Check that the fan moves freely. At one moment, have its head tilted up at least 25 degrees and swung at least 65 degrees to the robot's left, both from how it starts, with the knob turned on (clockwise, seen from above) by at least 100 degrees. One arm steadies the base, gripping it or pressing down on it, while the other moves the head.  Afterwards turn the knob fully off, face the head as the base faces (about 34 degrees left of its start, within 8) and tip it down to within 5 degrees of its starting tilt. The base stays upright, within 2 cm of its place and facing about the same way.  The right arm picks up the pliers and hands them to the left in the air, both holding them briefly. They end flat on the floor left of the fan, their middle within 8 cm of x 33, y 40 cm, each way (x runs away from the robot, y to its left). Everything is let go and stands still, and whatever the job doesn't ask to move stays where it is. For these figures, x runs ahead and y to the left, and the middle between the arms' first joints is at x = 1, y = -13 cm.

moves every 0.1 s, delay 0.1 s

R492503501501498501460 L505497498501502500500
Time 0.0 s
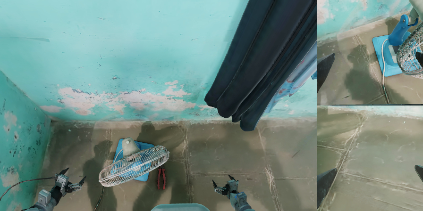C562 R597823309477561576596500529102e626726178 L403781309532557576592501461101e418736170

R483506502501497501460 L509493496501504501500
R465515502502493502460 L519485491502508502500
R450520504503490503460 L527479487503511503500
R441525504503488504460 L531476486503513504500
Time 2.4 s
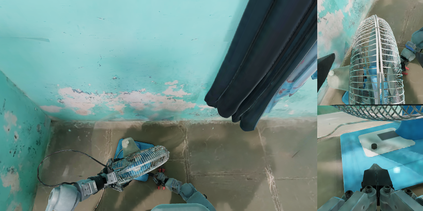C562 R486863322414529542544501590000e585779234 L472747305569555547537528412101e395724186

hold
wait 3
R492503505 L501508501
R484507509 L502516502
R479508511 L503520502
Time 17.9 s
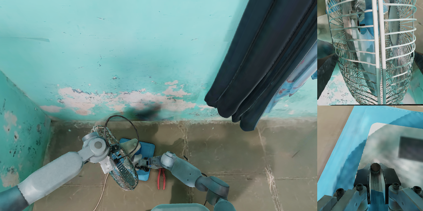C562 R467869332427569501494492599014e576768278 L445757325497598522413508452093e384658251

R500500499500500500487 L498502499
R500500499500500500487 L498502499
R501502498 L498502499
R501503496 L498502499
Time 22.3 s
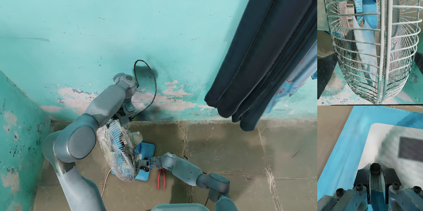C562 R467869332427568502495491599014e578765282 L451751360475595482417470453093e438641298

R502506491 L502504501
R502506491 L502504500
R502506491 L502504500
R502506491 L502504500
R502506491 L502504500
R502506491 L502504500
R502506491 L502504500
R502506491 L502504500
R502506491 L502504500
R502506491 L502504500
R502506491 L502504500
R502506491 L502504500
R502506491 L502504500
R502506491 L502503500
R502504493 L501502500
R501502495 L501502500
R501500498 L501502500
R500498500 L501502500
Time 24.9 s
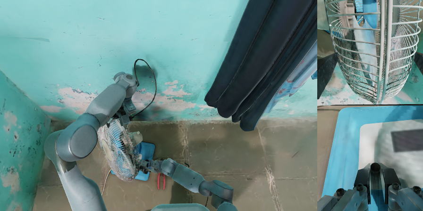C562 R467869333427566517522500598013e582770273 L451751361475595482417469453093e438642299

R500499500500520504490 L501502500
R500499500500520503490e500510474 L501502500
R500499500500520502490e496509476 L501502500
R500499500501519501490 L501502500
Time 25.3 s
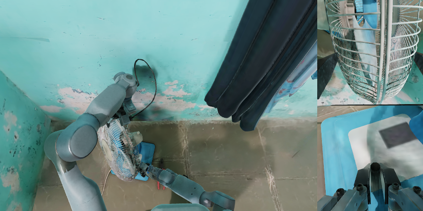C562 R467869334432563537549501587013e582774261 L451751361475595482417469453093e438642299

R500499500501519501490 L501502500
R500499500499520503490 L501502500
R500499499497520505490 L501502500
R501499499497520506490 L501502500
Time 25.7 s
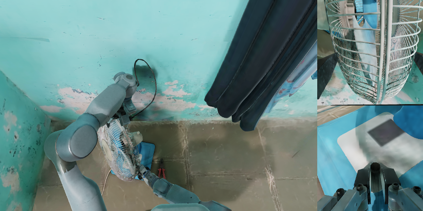C562 R467869334444562555571502570013e577778251 L451751361475595482417469453093e438642299

R501499499497520507490 L501502500
R500500499497516506490e487502491 L501502500
R500500499498512505490e491501499 L501502500
R500500500499505502519 L500502500
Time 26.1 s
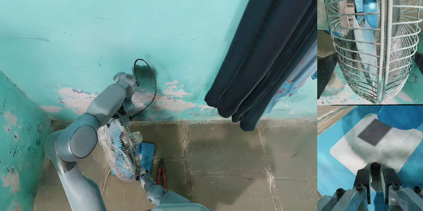C562 R467868335454560566586511550014e571780244 L452751361475595482417469453093e438642299

R501500500499502501519 L500502500
R501499500500497499516 L501502500
R503500502501493497505e514497516 L501502500
R504500504502487495500e521495524 L500502500
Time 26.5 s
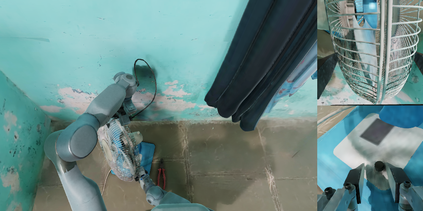C562 R466868333453560565585512551031e572779246 L452751361475595482417469453093e438642299

R504499504503483494500 L500502500
R504499505504483494500 L501502500
R503498505504483494500 L501502500
R503498505502483496500 L500502500
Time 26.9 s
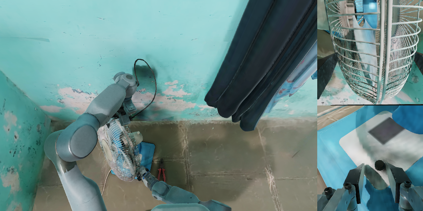C562 R466869332443562554571504570031e580777255 L452751361475595482417469453093e438642299

R503498506501483498500 L500502500
R503498507501483499500 L501502500
R503498507501483499500 L501502500
R503498507500483498500 L500502500
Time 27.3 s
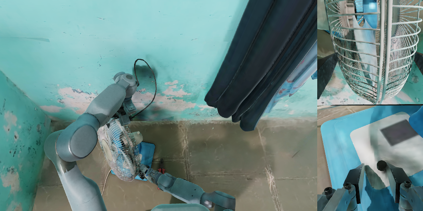C562 R466869331431563536548502588031e585772266 L452751361475595482417469453093e438642299

R503499507500483497500 L500502500
R502499507501483497500 L501502500
R502500507501483497500 L501502500
R502500508502486497500 L500502500
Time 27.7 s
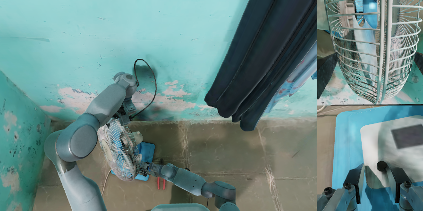C562 R467869331427565519526502596031e585768275 L452751361475595482417469453093e438642299

R502500508503490497500 L500502500
R502500506502496498469 L501502500
R502500505501499499469 L501502500
R502499503501500500479 L500502500
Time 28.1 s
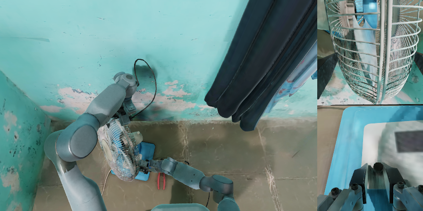C562 R467869332427567512515499599017e583765280 L452751361475595482417469453093e438642299

R500500500500500500487 L500502500
R500500500500500500487 L501502500
R500499500500500500487 L501502500
R500500500499503501490 L500502500
R500500500498507502490 L500502500
R500500500498514503490 L501502500
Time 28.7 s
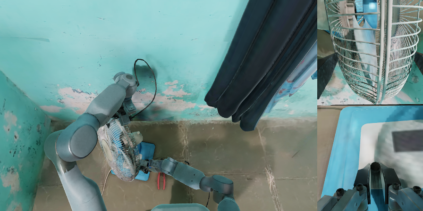C562 R467869333427567514518499598014e583766279 L452751361475595482417469453093e438642299

R500500501499518503490 L501502500
R500499501500519503490 L500502500
R501499500501518503490 L500502500
R501500500501518502490 L501502499
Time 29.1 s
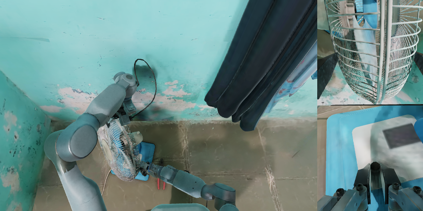C562 R467869333429564531540501592014e585770270 L452751361475595482417469453093e438642299

R501500500500519502490 L501502499
R501500500500519501490 L501502499
R501500500500519501490 L501502499
R501500500498518503490 L500502499
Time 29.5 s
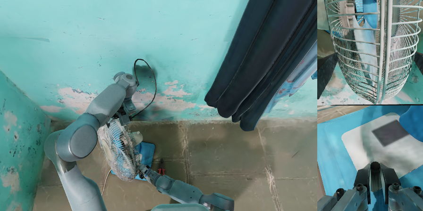C562 R467869334439562549563500578013e582775260 L452751361475595482417469453093e438642299

R501500500497518505490 L501502499
R501499500497519506490 L501502499
R501499500497519506490e483505485 L500502499
R501500500497515505490e487503492 L500502499
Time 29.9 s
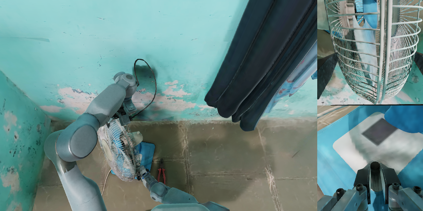C562 R467869334450560562581507559014e576778251 L452751361475595482417470453093e438642299

R501500500498511504490 L500502499
R500500500499506502490 L500502499
L500502499
L500502499
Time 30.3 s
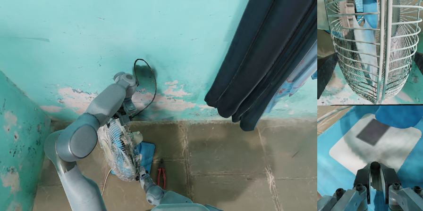C562 R467868334455560566587512548014e573779249 L452751361475595482417470453093e438642299

L500502499
L500502499
L500502499
L500502499
L500502499
L500502499
L500502499
L500502499
L500502499
L500502499
R500500500501496499490 L500502499
R500500500501492498490 L500502499
R499500500502485495490 L500502499
R499500500503481493490 L500502499
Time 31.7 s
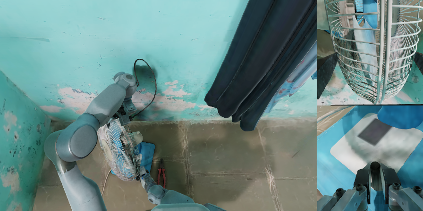C562 R467868334450560562582509557014e576778252 L452751361475595482417470453093e438642299

R499500500503480494490 L500502499
R499500499503480495490 L501502499
R499500499502479496490 L501502499
R499500499501479498490e515486531 L500502499
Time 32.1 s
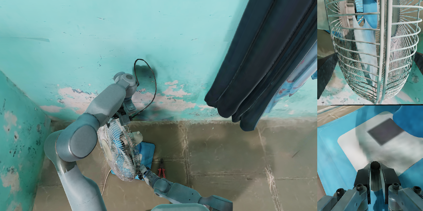C562 R467869334440562551566503575013e582775260 L452751361475595482417470453093e438642299

R499500499500479498490 L500502499
R499500499500479498490 L501502499
R499500499500480497490 L501502499
R499500499500480497490 L501502499
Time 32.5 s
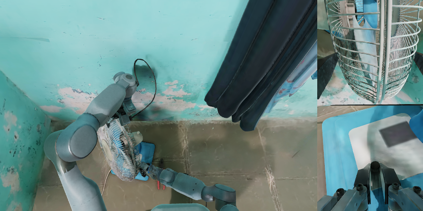C562 R467869333430564531542502591013e586769272 L452751361475595482417470453093e438642299

R499500499501479496490 L501502499
R500500499503479496490 L501502499
R499500499505480496490 L501502499
R499499499506480496490 L501502499
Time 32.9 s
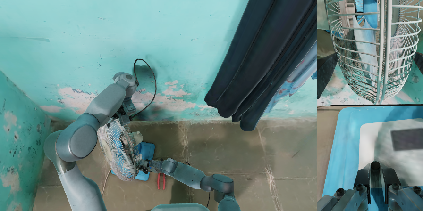C562 R468869333426567512515499599013e583764282 L452751361475595482417470453093e438642299

R499499499505483497490 L501502499
R499499499504487498490 L501502499
R499499499502493499519 L501502499
R499499499501497500519 L501502499
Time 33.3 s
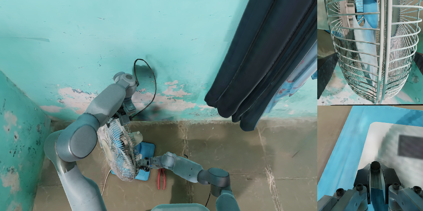C562 R468869333427569502496493600014e579761288 L452751361475595482417470453093e438642299

R499499500501499500516 L501502499
R502500503501500499505 L501502499
R503501503 L501502499
R503500503 L501502499
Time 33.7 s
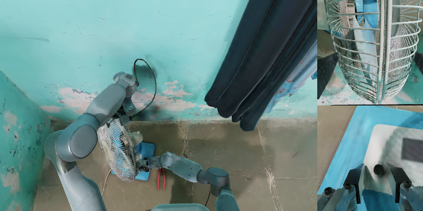C562 R467869331427569500494493600031e579760288 L452751361475595482417470453093e438642299

R502500503 L501502499
R501500503499504501500 L501502499
R501499502498508501500 L501502499
R501499500496514502500 L501502499
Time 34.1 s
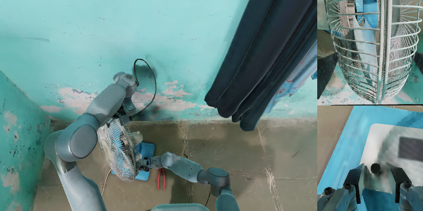C562 R468869333427569503497493600031e580761287 L452751361475595482417470453093e438642299

R498498498494518504500 L501502499
R497498496495519505500 L501502499
R498498497497519504500 L501502499
R499499497498519504500 L501502499
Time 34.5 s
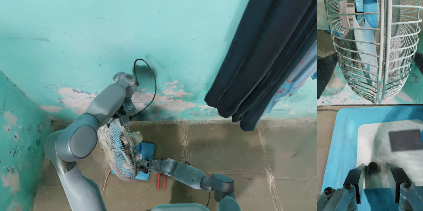C562 R468869334427566518523499597031e584765280 L452751361475595482417470453093e438642299

R498498497499519504500e503517467 L501502499
R499499496500519503500e499517466 L501502499
R498499496500519503500 L501502499
R497500496500519502500 L501502499
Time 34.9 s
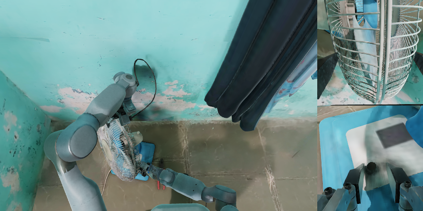C562 R468868334432563538549500587031e585771268 L452751361475595482417470453093e438642299

R497499497500519502500 L501502499
R497500496498519503500 L501502499
R498501497497520505500 L501502499
R498500498497520506500 L501502499
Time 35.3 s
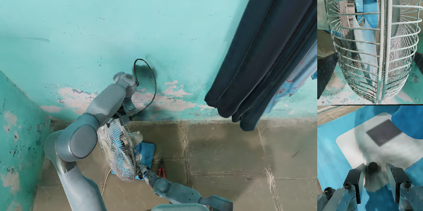C562 R467868335444561555571502570031e581776258 L452751361475595482417470453093e438642299

R501503498496520506500 L501502499
R502503498497515505500 L501502499
R501503498498511504500 L501502499
R502503499498506502469 L501502499
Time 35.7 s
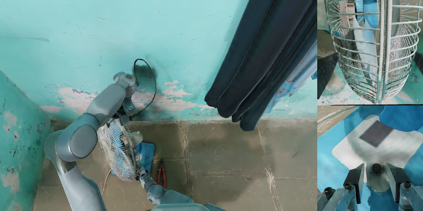C562 R467868335454559566586511549031e573779250 L452751361475595482417470453093e438642299

R500502499499502501469e499499503 L501502499
R501501501500501500479e502499505 L501502499
R500500500500500500487 L501502499
R500500500500500500487 L501502499
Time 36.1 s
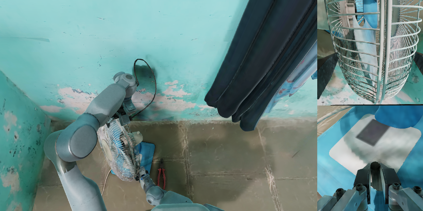C562 R467868334456560567587512547014e573779250 L452751361475595482417470453093e438642299

R500500500500500500487 L501502499
R500501500500496499490 L501502499
R499501499501492497490 L501502499
R499501499502486495490 L501502499
R499501499502481494490 L501502499
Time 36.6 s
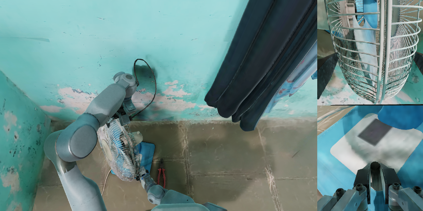C562 R467868334452560564583509554014e575778252 L452751361475595482417470453093e438642299

R499501499502480494490 L501502499
R499501499503480495490 L501502499
R499500499502480497490 L501502499
R499500499500480498490 L501502499
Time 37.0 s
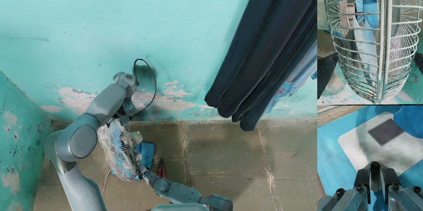C562 R467869334440562551565502576013e582775261 L452751361475595482417470453093e438642299

R499500499499480498490 L501502499
R499500499500481498490 L501502499
R499500499500481498490 L501502499
R499500499499480497490 L501502499
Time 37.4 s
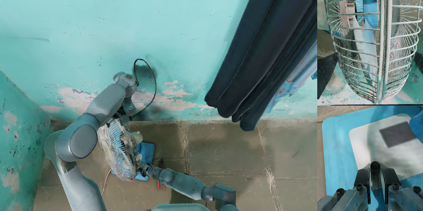C562 R467869333430564531542502591013e585769272 L452751361475595482417470453093e438642299

R499500499501480496490 L501502499
R499500499503480496490 L501502499
R499500499504480497490 L501502499
R499500499505480497490 L501502499
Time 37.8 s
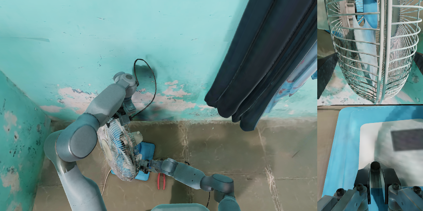C562 R468869333427567512515498599013e583764282 L452751361475595482417470453093e438642299

R499500499504484497490 L501502499
R499500499503489498490 L501502499
R499500499502494499490 L501502499
L501502499
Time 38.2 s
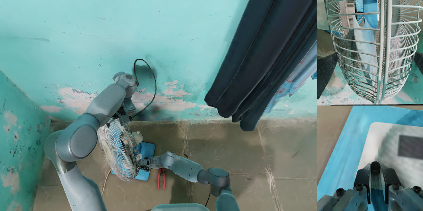C562 R468869333428569501495493600014e579760288 L452751361475595482417470453093e438642299

L501502499
L501502499
L501502499
L501502499
L501502499
L501502499
L501502499
L501502499
L501502499
L501502499
L501502499
R499500499500500500514 L501502499
R499500499500500500513 L501502499
R499500499500500500511 L501502499
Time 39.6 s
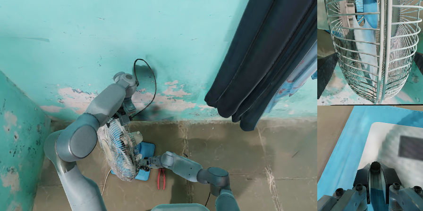C562 R467869332428569500494493600018e579760289 L452751361475595482417470453093e438642299

R502500502 L501502499
R503500502 L501502499
R503500502 L501502499
R502500502 L501502499
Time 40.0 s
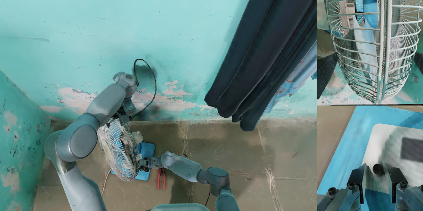C562 R468869332428569500493493600025e579760289 L452751361475595482417470453093e438642299

R502496501 L501502499
R504493501 L501502499
R509490501501506506500 L501502499
R512488500501512512500 L501502499
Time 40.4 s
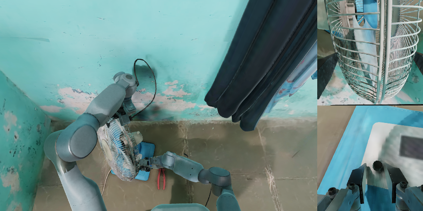C562 R469866333426567504497491600025e583761286 L452751361475595482417470453093e438642299

R514497491499514513500 L501502499
R509501488500513514500 L501502499
R508503488500514514475 L501502499
R512506489499515513475 L501502499
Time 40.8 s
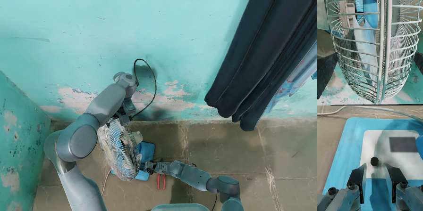C562 R473865331417553518516492598021e590765278 L452751361475595482417470453093e438642299

R512506490500514513484 L501502499
R512506491500514513500 L501502499
R512508491499514512500 L501502499
R510510491499513511500 L501502499
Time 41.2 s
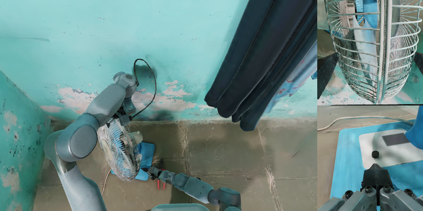C562 R477865328414534537539498592000e590771266 L452751361475595482417470453093e438642299

R507511494499507506500 L501502499
R504513497 L501502499
R503507502e491504493 L501502499
R502505500e494504492 L501502499
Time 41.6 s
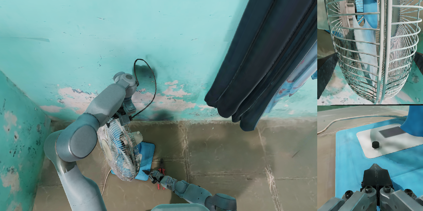C562 R479869327414529542544501590000e586774261 L452751361475595482417470453093e438642299

R504505499 L501502499
R504505498 L501502499
R504507497 L501502499
R505508497 L501502499
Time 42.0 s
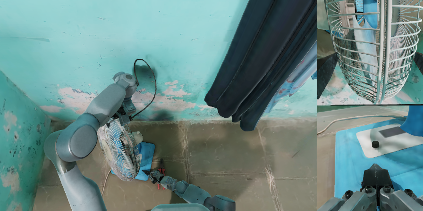C562 R479869327414528542545501590000e584775259 L452751361475595482417470453093e438642299

R506509496 L501502497
R506510495 L501502495500498500490
R506510495 L500501492501497500490
R506510495 L500501489501496499490
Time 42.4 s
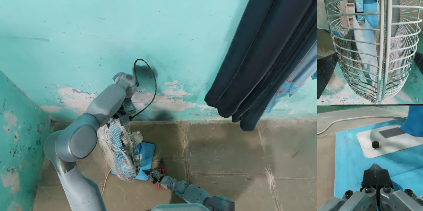C562 R479869327414527543544501590000e584775259 L452751361475595483418470452093e438641298

R506510495 L500501484501495499490
R506510495 L500501481501493499490
R506510495e498502493 L500501478501493498490
R506510495e498503492 L500501476501492497490
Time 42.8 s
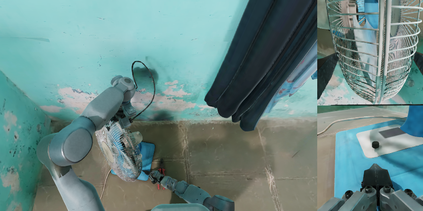C562 R479869327414527543544500590000e583775259 L452750357478596485422473444092e436638294

R506510496 L500502474501492497490e496484483
R506510495 L500502474501492497490e498483482
R506510495 L500503474501492497490
R506510495 L501504474501492497490
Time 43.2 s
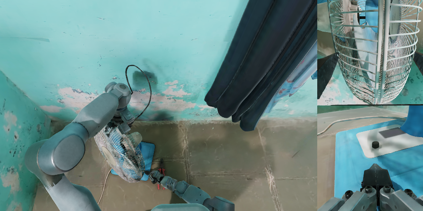C562 R479869327414527543545501590000e583776257 L452750350483598487427479434092e433632288

R506510495 L501504473501492497490
R506510495 L501505473501492496490
R506510495 L501505473501492496490
R506510495 L502506473501492496490
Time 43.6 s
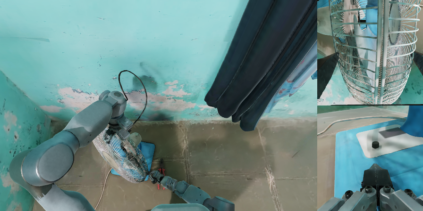C562 R479869327414527543545501590000e583776257 L452751343489599491435486426092e427629281

R506510495 L502507473501492496490
R506510495 L502507473501493495490
R506510495 L502508474501493495490
R506510495 L503508474502492495490
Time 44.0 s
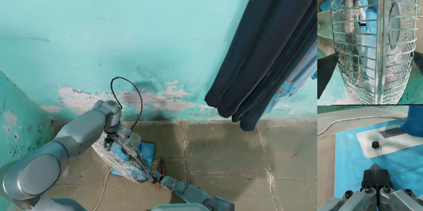C562 R479869327414527543545501590000e583776257 L453752336495600495442493418092e421627273

R506510495 L503509474502492494490
R506510495 L503509474502493494490
R506510495 L504510475501493494490
R506510495e498502493 L504510476501493494490
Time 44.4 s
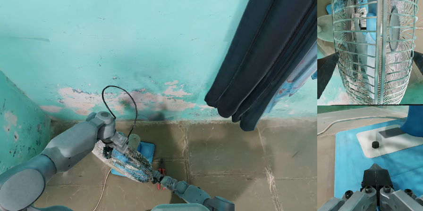C562 R479869327414527543545501590000e583776257 L454754329503600501451502413092e414627264

R506510495e498502493 L504511476502493494490e478508480
R506510496 L504511477502494494490e477510480
R506510495 L504510478501495494490
R506510495 L504510480501495494490
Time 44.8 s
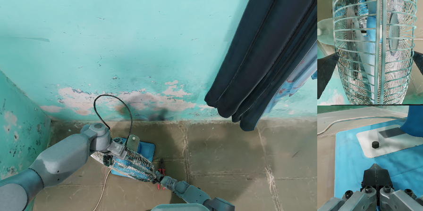C562 R479869327414527543545501590000e582776256 L455756323510599507460510409093e406630256

R506510495 L504510481501495495490
R506510495 L504510482501496495490
R506510495 L504510483501496495490
R506510495 L504510484501496496490
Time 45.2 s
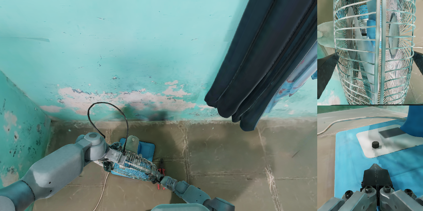C562 R479869327414527543545501590000e582776256 L456758319515598512467516407093e401633250

R506510495 L504509485500497496490
R506510495 L504509485500497496490
R500500500500500500500 L500500500500500500490
L500500500500500500490
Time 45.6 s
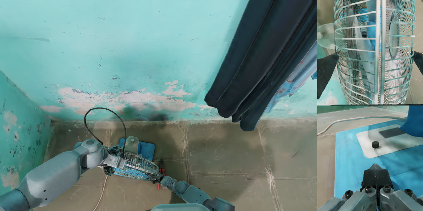C562 R479869327414527543545501590000e582776256 L456760316518597515470520406093e397636246

L499498505
L499498504
L499498504
L499498503
